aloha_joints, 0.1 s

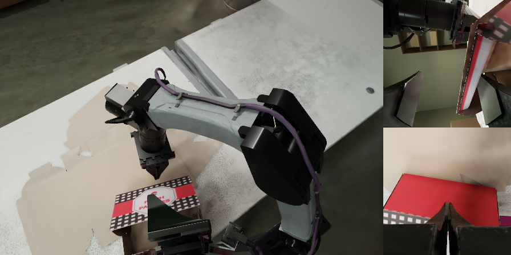R joints 26 116 90 -62 -11 41, 302 -24 81, -5 19 -98, -26 -95 -17, 0. L joints -81 65 20 27 -58 75, 200 9 193, 92 -37 -15, -14 5 -99, 78. Camera 99 -1 685, 39 -25 -89, -54 -84 0
[-1.406, 1.132, 0.353, 0.480, -1.011, 1.309, 0.89, 0.449, 2.016, 1.568, -1.088, -0.192, 0.708, 0.00]

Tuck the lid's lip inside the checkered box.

[-1.423, 1.130, 0.372, 0.480, -1.024, 1.346, 0.89, 0.450, 2.018, 1.561, -1.090, -0.197, 0.714, 0.00]
